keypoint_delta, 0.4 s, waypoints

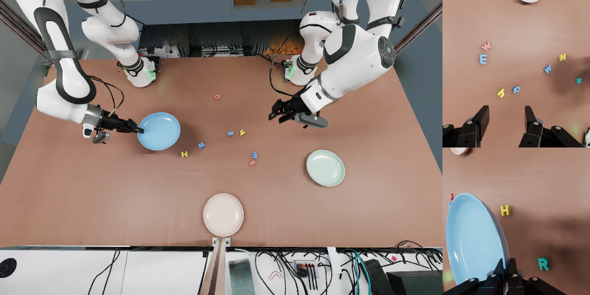R -411 743 358, 61 79 2, -79 61 -2, 7. L 202 607 341, -45 89 2, -89 -45 3, 48. Camera 935, -2 94 34, 100 3 0

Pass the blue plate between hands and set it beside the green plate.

R665483507493506498504497498 L459539515483480492462488497
